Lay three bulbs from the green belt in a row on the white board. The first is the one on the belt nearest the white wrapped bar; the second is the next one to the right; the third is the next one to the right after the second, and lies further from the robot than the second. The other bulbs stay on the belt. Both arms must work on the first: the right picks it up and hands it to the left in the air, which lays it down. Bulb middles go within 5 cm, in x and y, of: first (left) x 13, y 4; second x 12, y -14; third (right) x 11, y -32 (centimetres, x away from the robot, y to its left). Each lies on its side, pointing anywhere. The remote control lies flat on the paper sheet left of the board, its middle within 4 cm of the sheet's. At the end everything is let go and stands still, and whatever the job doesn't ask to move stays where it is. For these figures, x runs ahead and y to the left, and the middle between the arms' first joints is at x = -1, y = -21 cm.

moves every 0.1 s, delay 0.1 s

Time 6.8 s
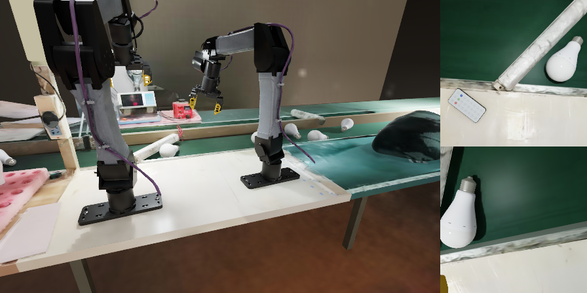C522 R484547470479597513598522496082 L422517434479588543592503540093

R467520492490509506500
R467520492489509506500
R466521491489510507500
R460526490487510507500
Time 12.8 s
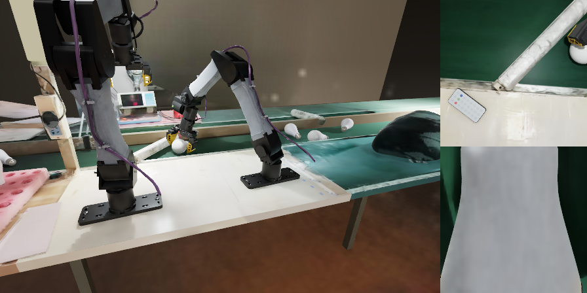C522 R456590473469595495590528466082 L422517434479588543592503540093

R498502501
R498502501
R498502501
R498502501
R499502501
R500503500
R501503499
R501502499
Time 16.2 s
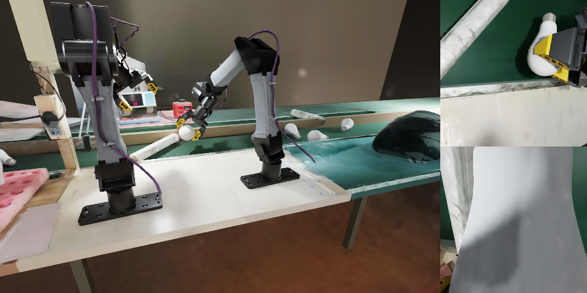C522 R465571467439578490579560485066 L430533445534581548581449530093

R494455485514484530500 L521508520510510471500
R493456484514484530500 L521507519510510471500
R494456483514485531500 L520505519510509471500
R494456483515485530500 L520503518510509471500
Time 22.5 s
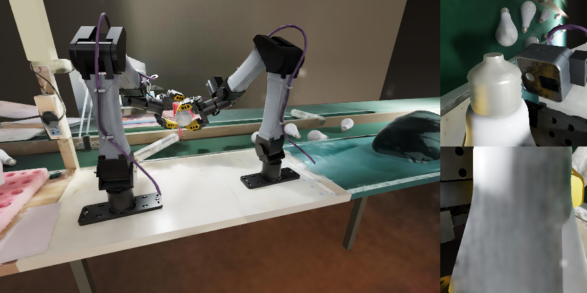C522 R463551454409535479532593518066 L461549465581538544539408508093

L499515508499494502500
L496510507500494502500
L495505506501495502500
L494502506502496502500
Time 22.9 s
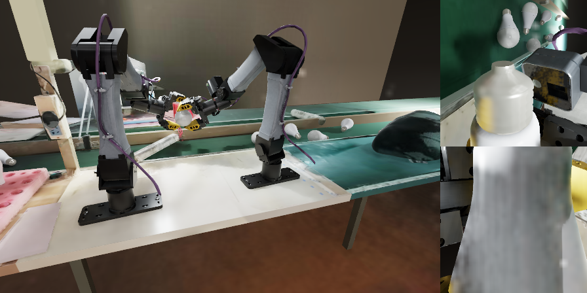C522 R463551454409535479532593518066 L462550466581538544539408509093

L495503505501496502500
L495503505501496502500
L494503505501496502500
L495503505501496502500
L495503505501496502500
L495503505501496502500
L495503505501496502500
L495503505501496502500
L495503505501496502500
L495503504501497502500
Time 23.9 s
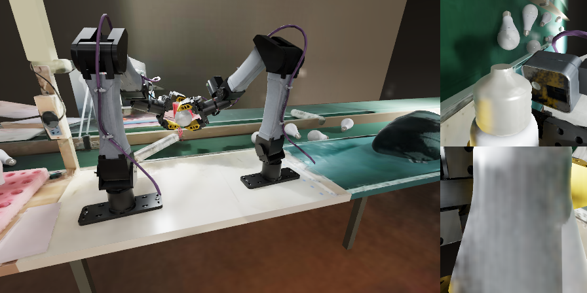C522 R463551454409536479532593518066 L462550467580538545539408508093

L496503502
L497503500
L497503500
L497503500
L497503500
L497503500
L497503500
L498502500
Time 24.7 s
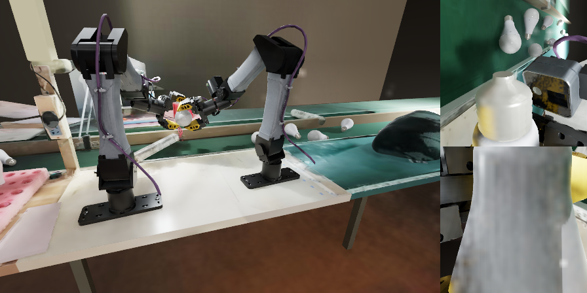C522 R463551454409536479532593518066 L462550467579539547540409508093

hold
hold
hold
L500500500500499500495
L500500500500499500495
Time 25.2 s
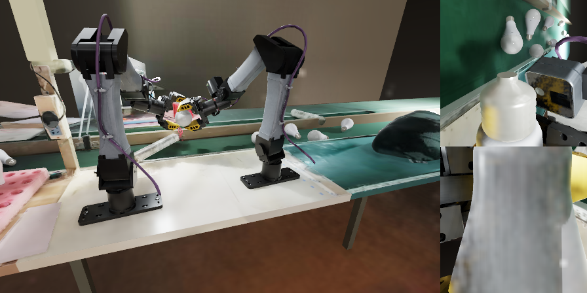C522 R463552454409536479532593518066 L461551467579539547540409509092

L500500500500500500492
L499498500500500500492
L500498500501500500492
L500498500500500500492
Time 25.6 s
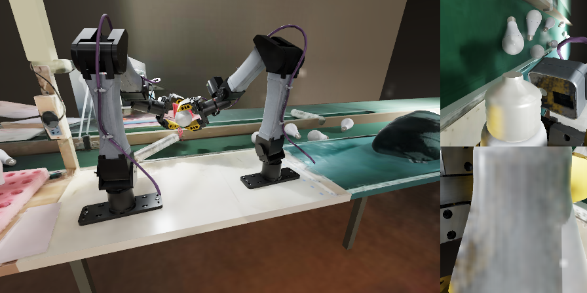C522 R463552454409536479532593518066 L461551467579540547540409509082

L500498500500500500492
L500498500500500500492
L500498500500500500492
L500498500500500500492
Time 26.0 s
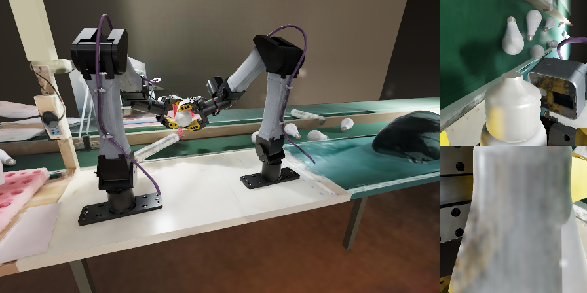C522 R463552454409536479532593518066 L461551467579540547540409509070

L500498500500500500492
L500498500500500500492
L500498500500500500492
L500498500500500500492
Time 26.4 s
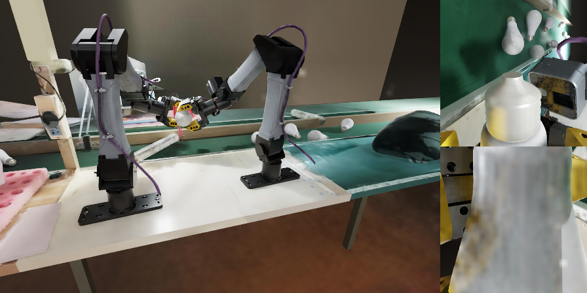C522 R463552454409536479532593518066 L461551467579540547540409509058

L500498500500500500492
L500498500500500500492
L500498500500500500492
L499498500500500500492
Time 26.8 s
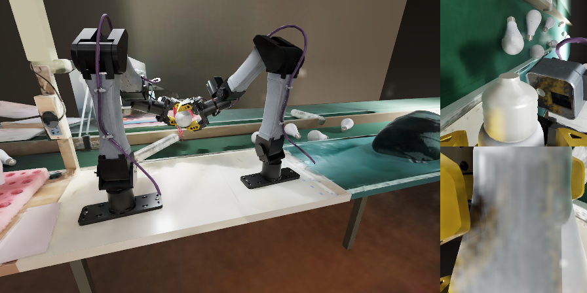C522 R463552454409536479533593517066 L461551467579539547540409509048

L500498500500500500495
L500498500500500500495
R500499500500500500528 L500498500500500500506
R500499500500500500528
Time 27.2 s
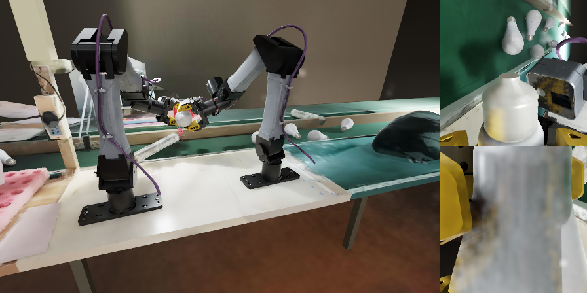C522 R463552454409536479533593517071 L461551467579540547540409509047

R500500500500500500516 L500498500
L501497500
L501497500
L501497500
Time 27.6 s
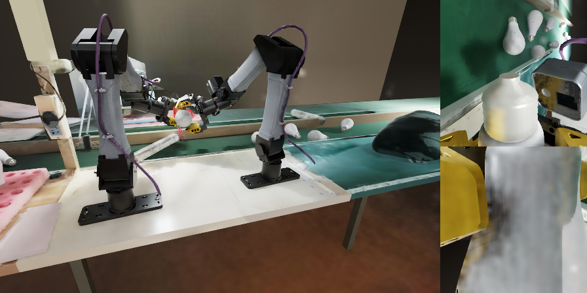C522 R463551454409535479532593518093 L461552467578540547540409510047

R510498502 L500497500
R521494505 L500497500
R531491506 L500497500
R533488503498498499500 L501497500
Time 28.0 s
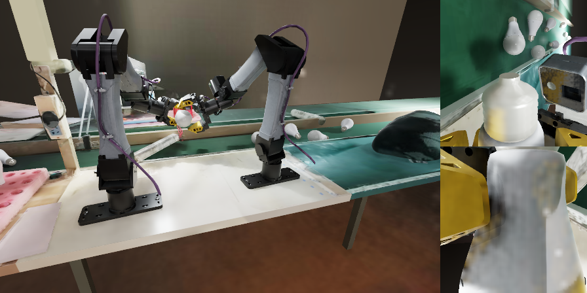C522 R467551456408536482533593519093 L461552467578540547540409510047

R529487498497496500500 L501497500
R524489494496495500500 L501497500
R520492491495494500500 L500497500
R516492491495495500500 L500497500
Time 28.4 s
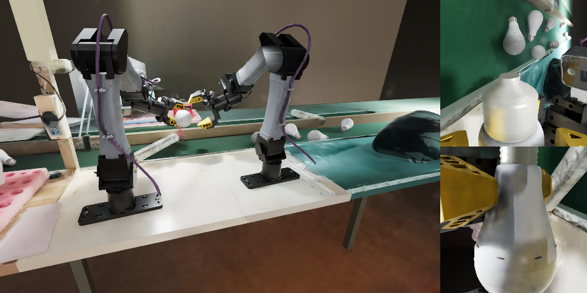C522 R475548460408537484533592520093 L461552467578540547540409510047

R514492492495495501500 L501497500
R512494493494496501500 L501497500
R511495493494497501500 L501497500
R510495494494497500500 L500497500
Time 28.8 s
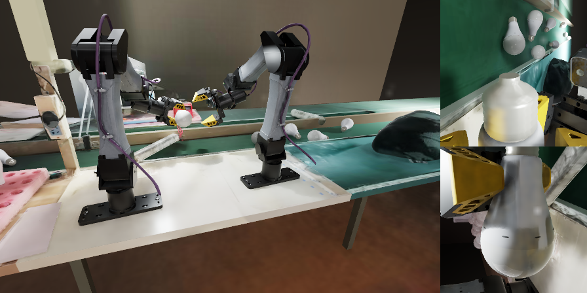C522 R480546460409537483533592522093 L461552467578540547540409510047

R510496495493497500500 L500497500
R509495496493497501500 L500497500
R506498495492498501500 L501497500
R503501494491498501500 L501497500
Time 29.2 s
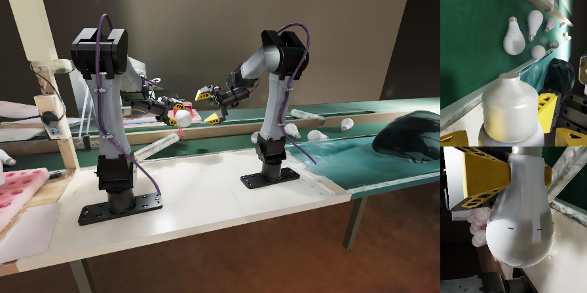C522 R482544460409537483533591525093 L461552467578540547540409510047

R501501494491498501500 L501497500
R501500495491498501500 L500497500
R501500495491498501500 L500497500
R501500496491498501500 L500497500
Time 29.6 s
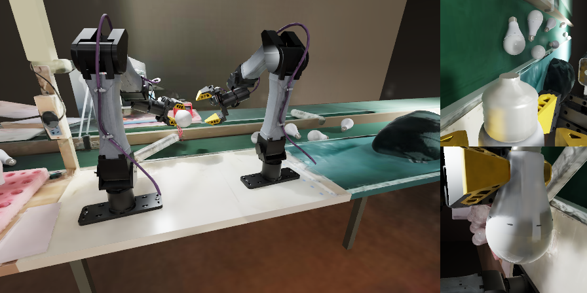C522 R483544460409537483533591525093 L461552467578540547540409510047

R500500496492499501500 L501497500
R500500497492499501500 L501497500
R500500497492499501500 L501497500
R500500496491499500500 L500497500
R500500496491499500500 L500497500
R500500496491499500500 L500497500
R500500497492499501500 L501497500
R500500497492499501500 L501497500
R500500497492499501500 L501497500
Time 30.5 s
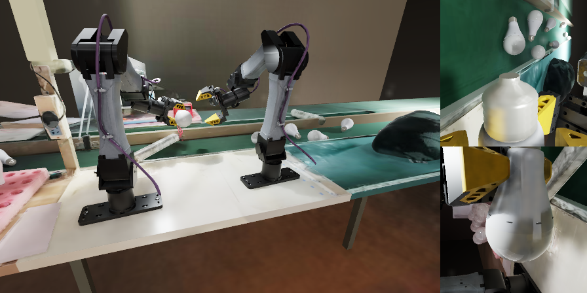C522 R483544459409537482532592524093 L461552467578540547540409510047

R500500497493499500500 L500497500
R501500497493499500500 L500497500
R500500498493499500500 L500497500
R500500498493499500500 L501497500
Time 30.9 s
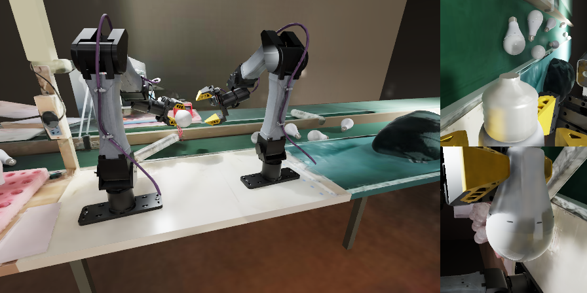C522 R483544459409537481532592523093 L461552467578540547540409510048

R500500498494499500500 L501497500
R501500497494499501500 L501497500
R501500497494499501500 L500497500
R508502502494501497500 L495499492499502503500
R515505508493503492500 L490501485498504507500
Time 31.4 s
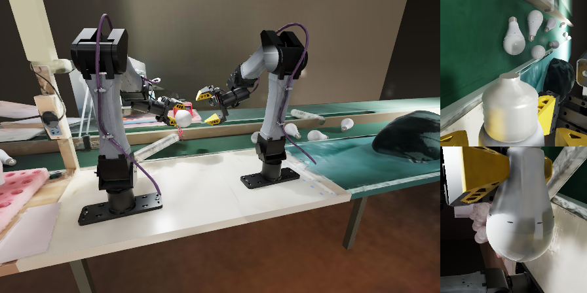C522 R483544459409537481532592523093 L461552467578540547541409511048

R526509516493506486500 L481504474496506514500
R533515519492508480500 L474507465495507519500
R529517511492506482500 L479509467495507517500
R531519509491505480500 L479514461492508518500
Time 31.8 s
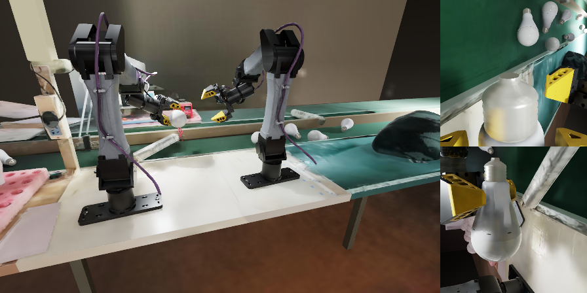C522 R490544467411545488542588520093 L456551462575550543550414511048

R534521510490506478500 L478517457490509520500
R530518509491505481500 L480514463491507517500
R533519509491506480500 L478513460491508518500
R535520509490506478500 L476513457491509520500
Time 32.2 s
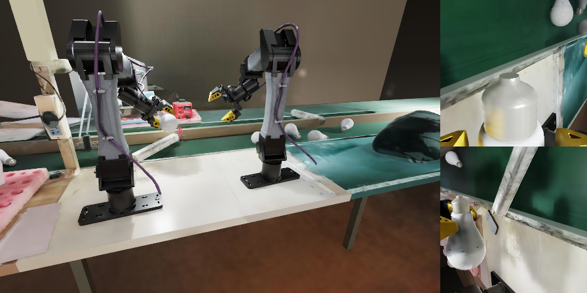C522 R498547473419559494557581515093 L449554454568564535564425514048

R530517508490506481500 L479511462492508517500
R533519510490506480500 L477511460491509518500
R536520510489507478500 L476512457489510519500
R532518508490506481500 L479511463490508516500
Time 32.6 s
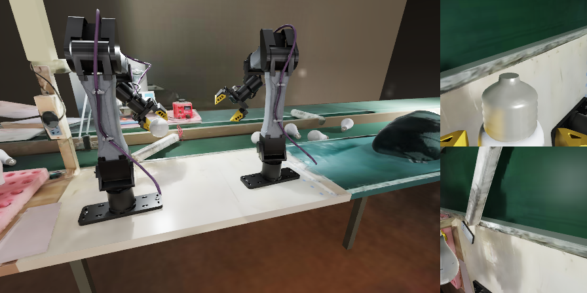C522 R507550479430571499571570509093 L443556445558577527577437513048

R535518508489508480500 L477510459490508518500
R537519508488509478500 L475511456489509519500
R532517506489508481500 L478510460490508517500
R535519508488509480500 L477513456487509517500
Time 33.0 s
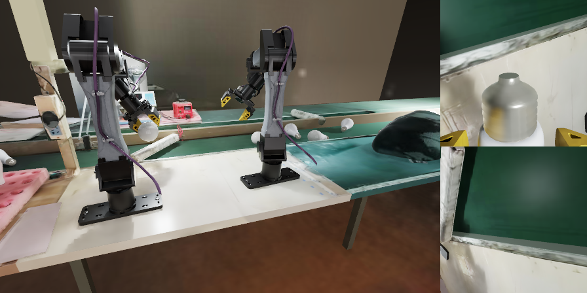C522 R516552485443582503582557503093 L436557437545587520587452511048

R538520508488510478500 L476516452485509519500
R534518507489509481500 L479516456486508516500
R537520507489509480500 L478519451485508517500
R539521508488510478500 L477523448484508518500
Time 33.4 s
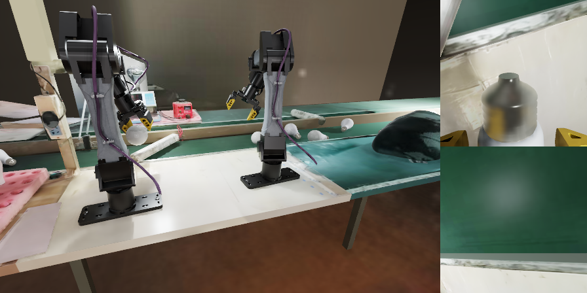C522 R524555491457590506590543495093 L429558429530594513595468508048

R534519506489509481500 L480521453485507516500
R537521506489510480500 L480524453484508517500
R540522507489511478500 L479528453484509519500
R535519506490509481500 L483526458485507516500
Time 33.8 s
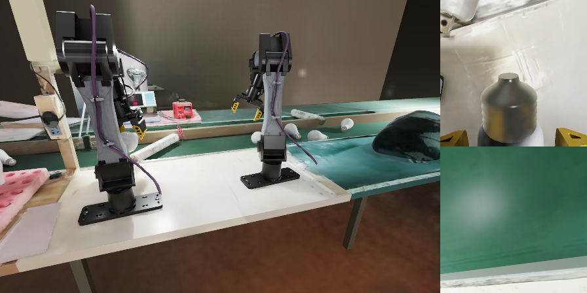C522 R532558497472596506595528487093 L424563419516599504599484505048

R536521506489510480500 L484530463488507515500
R536522505489510480500 L484534467490507514500
R536521506490510480500 L486537467490506513500
R537522507491509483500 L487540471492505510500
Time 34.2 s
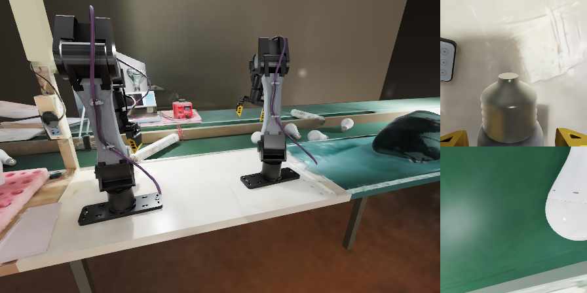C522 R540562503488599506597513479093 L421571410504600495600496502048

R538522510493508485500 L487542476495504507500
R535520511495506488500 L489540479496504505500
R523516501494504491500 L490535484497503504500
R511511492493501495500 L492531489497504504500
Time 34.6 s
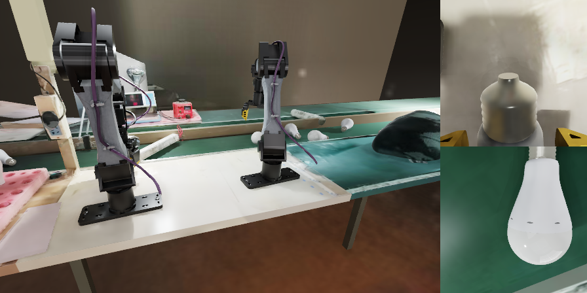C522 R548566507498600503596503473093 L419582404500600492600500501048

R505507490494500496500 L494523491497503503500
R505507491494500496500 L495517489495503503500
R505507491494500496500 L496512487493502502500
R506507491494501496500 L497511484492502501500
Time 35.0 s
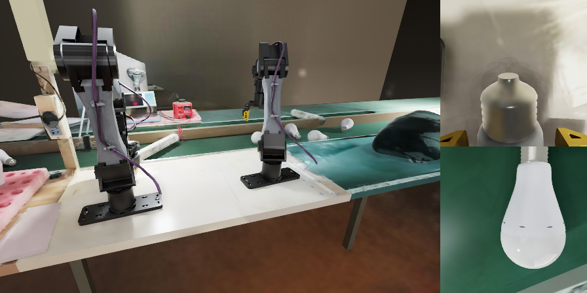C522 R549567507499600503596502472093 L418586405497600497600503500048

R506507491494501496500 L498511482491502501528
R506507491494501496500 L499510482491502501528
R506507491494500496500 L499510482491502501516
R506507491494501496500 L499510482491502501500
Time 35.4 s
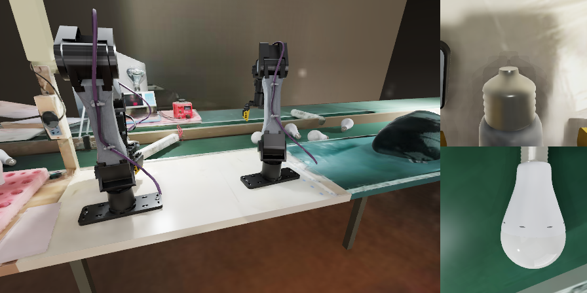C522 R549567507499600503596502472093 L418586406497600498600503499074

R505507491494501497500 L499510482491502501500
R505507491494500497500 L499510482491502501500
R504507491494500497500 L499510482491502501500
R504507491494500497500 L500509484492501500500
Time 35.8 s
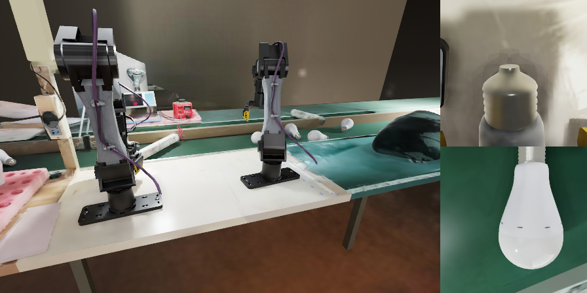C522 R549567507500600503596501472093 L417587405497600496600503499074

R504507491494500498500 L499492490494501500500
R504507491494501498500 L499476497497500500500
R504507491494500498500 L498462500498495500500
R503507491494500498500 L498454503500489501500
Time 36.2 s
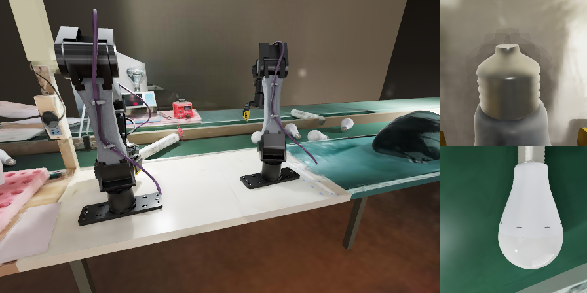C522 R549567507500600503596501472093 L417586403496600491600504498074

R503507492494500498500 L499458500500481501500
R503507492494500498500 L501464495499475500500
R503507492494500498500 L501469494498471499495
R503507491494500498500 L501469497499469499495
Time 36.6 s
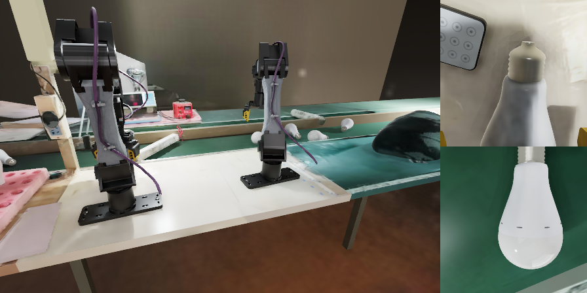C522 R549567507500600503596501472093 L415575405495600493599505512073

R503507491494500498500 L499470501501468500500
R503507492494500498500 L497472503501467500500
R503507492494500498500 L494477506501467499500
R503507492494500498500 L492481509501467499500
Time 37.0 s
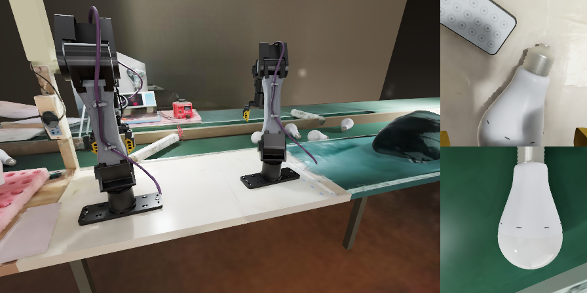C522 R550567507500600503596501472093 L413567407495600493592507538070

R503507492494500498500 L490489512501468498500
R503506492494500498500 L489495513501468498500
R502505493495500498500 L488499515502468498500
R502502495497500499500 L487501518504468499500
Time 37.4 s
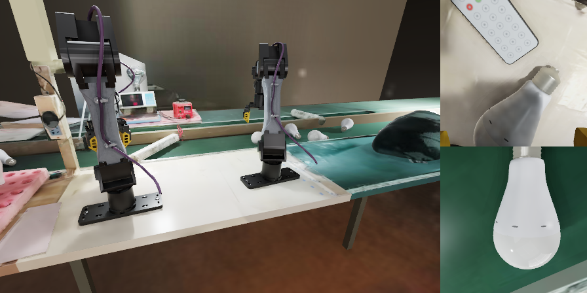C522 R550569506501600500596499472093 L410565409496600492577508563070

R501499497 L491499517505476500500
R501499497 L491499518506477500500
R501499497 L491500518506479500500
R501499497 L489501518505479500500
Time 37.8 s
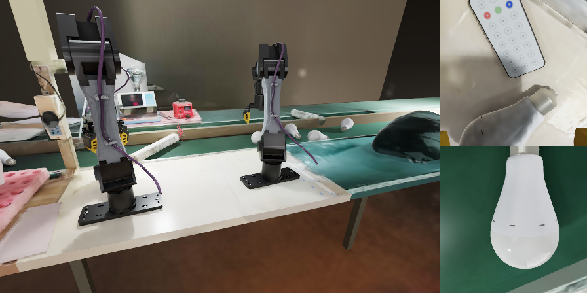C522 R550569505501600499596499472093 L407567411497600491561508578070

R501499497 L492500515505484500500
R500499497 L493498515505486500500
R501499497 L494498514505487500500
R501499497 L493500515505487500500
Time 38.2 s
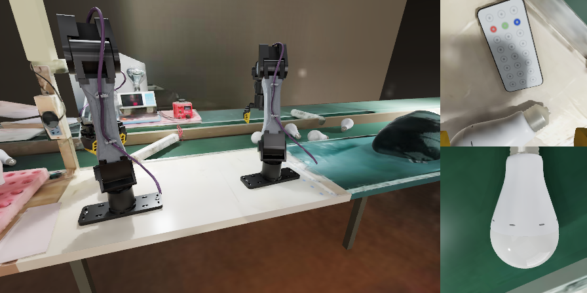C522 R550569505501600499596499472093 L405569413497600492550508586070

R501499498 L493500515505487500500
R500499498 L495498512505490500500
R500499498 L498496509504493500500
R500499498 L499495508504495499500
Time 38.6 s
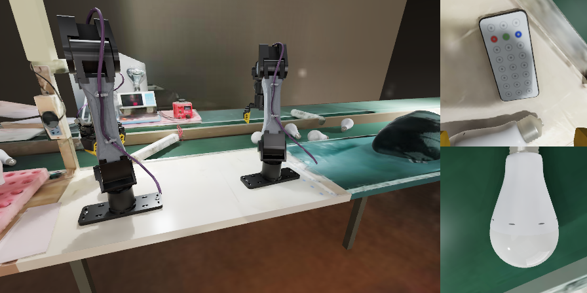C522 R550569505501600499596498472093 L404570415497600493543508590070

R500499498 L500495507503496499500
L500495507503497499500
L500495507503497499500
L500495507503497499500
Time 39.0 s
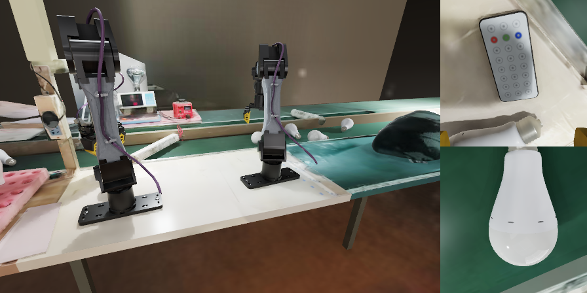C522 R550569505501600498596498472093 L404570415497600493543507590070

L500495507503497499500
L500495507503497499500
L500495506503497499500
L500497504502498499500
